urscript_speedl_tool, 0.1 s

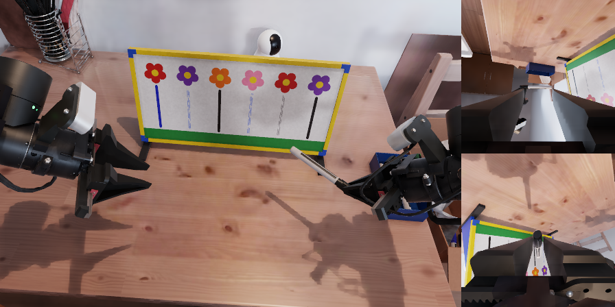R 207 428 294, -61 70 36, -68 -23 -70, 14. L -119 376 277, 79 60 16, -24 5 97, 33. Camera 586, 2 76 65, 100 -3 0

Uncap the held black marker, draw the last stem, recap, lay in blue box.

speedl(in_tool([0.033, -0.124, -0.036, 0.53, 0.19, 0.44]), a=5) # right
rq_move(255) # right
speedl(in_tool([0.045, 0.020, -0.069, -0.38, -0.16, -0.16]), a=5) # left
rq_move(156) # left
